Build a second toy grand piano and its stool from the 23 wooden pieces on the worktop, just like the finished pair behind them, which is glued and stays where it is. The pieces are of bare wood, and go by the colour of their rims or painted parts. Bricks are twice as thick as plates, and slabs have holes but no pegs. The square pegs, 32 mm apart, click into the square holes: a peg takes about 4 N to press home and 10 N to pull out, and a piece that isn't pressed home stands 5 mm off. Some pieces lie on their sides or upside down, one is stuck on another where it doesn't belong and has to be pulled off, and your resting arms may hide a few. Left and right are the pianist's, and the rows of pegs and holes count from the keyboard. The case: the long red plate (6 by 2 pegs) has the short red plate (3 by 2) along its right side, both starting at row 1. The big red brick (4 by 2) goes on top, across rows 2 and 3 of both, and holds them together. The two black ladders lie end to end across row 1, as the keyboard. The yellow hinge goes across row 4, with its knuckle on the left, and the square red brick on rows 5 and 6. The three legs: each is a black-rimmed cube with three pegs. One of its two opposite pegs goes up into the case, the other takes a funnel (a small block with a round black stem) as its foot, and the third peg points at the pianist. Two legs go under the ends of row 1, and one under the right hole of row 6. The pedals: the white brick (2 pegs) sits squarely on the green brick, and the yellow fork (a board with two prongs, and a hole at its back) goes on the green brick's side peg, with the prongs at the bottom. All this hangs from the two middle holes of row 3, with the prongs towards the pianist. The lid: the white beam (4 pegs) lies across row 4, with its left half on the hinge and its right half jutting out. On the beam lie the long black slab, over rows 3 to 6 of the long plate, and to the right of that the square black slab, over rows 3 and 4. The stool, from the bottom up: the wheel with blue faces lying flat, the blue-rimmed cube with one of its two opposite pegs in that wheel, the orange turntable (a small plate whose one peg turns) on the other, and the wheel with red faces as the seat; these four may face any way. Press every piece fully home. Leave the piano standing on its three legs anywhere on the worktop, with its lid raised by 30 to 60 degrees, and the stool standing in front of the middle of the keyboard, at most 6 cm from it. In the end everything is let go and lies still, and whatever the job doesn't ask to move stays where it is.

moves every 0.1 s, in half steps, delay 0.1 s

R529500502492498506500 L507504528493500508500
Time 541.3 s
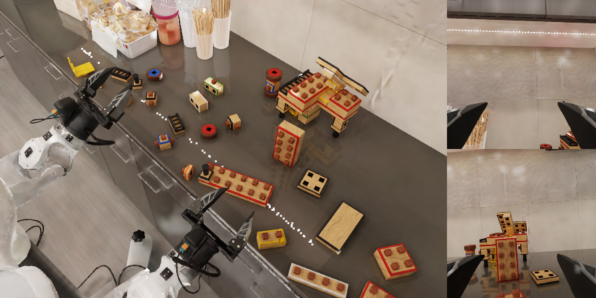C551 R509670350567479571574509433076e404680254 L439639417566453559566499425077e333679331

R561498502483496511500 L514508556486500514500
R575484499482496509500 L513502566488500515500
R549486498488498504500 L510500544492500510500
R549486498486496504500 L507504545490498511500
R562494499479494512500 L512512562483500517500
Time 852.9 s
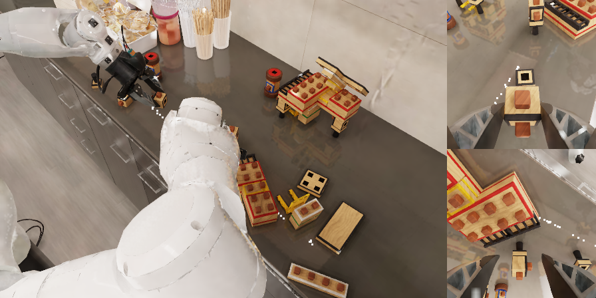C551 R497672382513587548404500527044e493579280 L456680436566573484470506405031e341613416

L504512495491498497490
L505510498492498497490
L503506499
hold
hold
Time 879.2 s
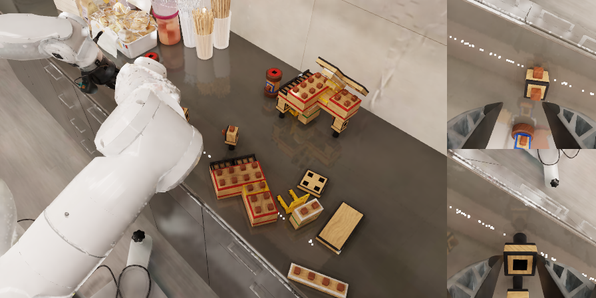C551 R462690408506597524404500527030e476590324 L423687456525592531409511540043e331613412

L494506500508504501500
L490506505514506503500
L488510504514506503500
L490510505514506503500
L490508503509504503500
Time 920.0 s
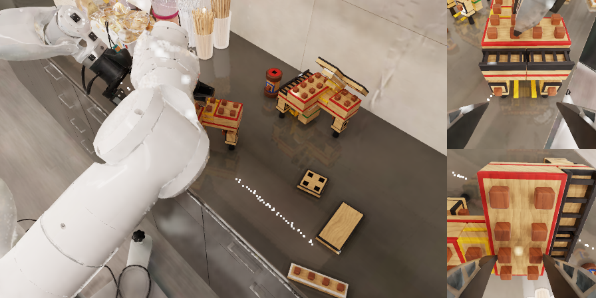C551 R479667420511591540404499527045e478584318 L451671425568571480472500404074e331618412

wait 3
R500504500
R500506500
R500508500
R500510500
R498510499
R496512499
R497510497
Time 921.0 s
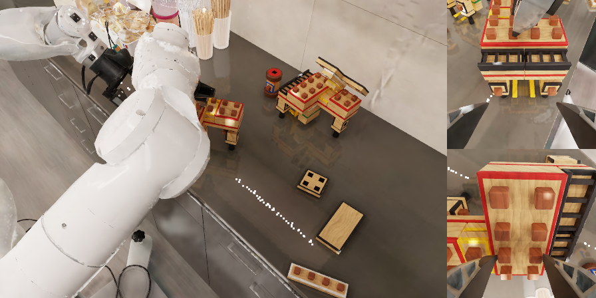C551 R479667421511590541404500527045e478585319 L451671425568571480472500404074e331618412

R495510496e495494502
R496510494e495494502
R496510494
R496510494
R496510494
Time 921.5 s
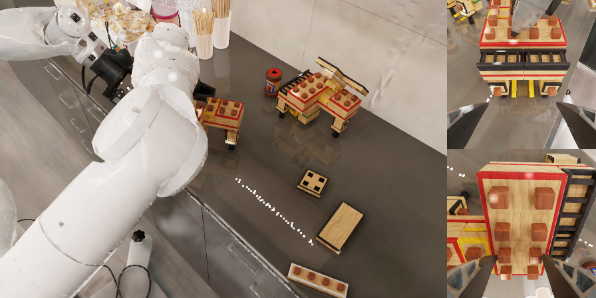C551 R479667421511590541404500527045e478584319 L451671425568571480472500404074e331618412

R496510494
R496510494
R496510494
R496510494
R496510494
R496510494
R496510494
R496506494
R496504494
R496500494
R495496496
R497494497
R499492497
R500492500
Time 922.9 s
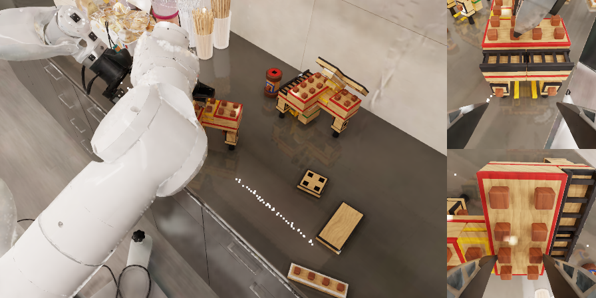C551 R478667420510591540404499527045e477584319 L451671425568571480472500404074e331618412

R502492501
R502492501
R501494503
R501494503
R502494501
R502494501
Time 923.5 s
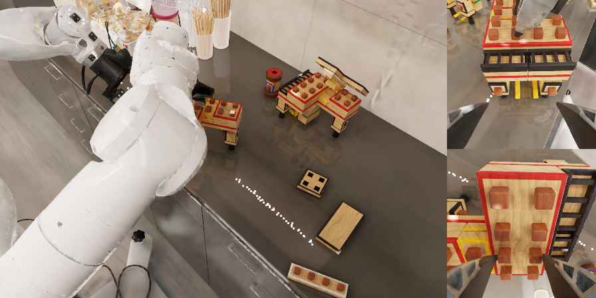C551 R478667420510591540404499527045e477584319 L451671425568571480472500404074e331618412

R502498501
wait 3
R500502500502502501490
R499502502
R500504500
hold
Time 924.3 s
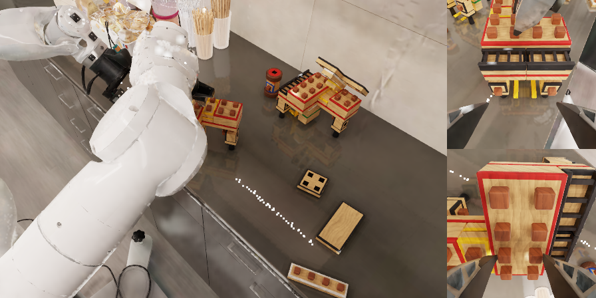C551 R478666421511591541404499528045e477583318 L451671425568571480472500404074e331618412

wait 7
R500500500503500499490
R500504500
R499506496
R503506499
R503510499
R500508500
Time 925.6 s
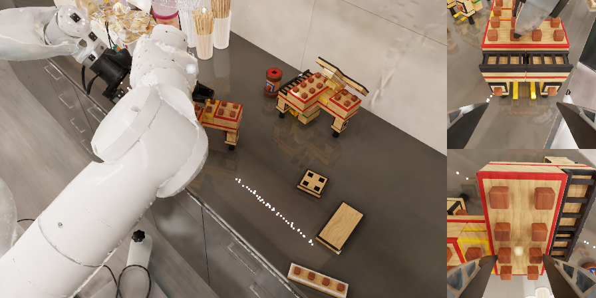C551 R478668421511590542404499528045e478584318 L451671425568571480472500404074e331618412

R500504500
hold
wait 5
R499506497497498501490
R496512494
R496514492
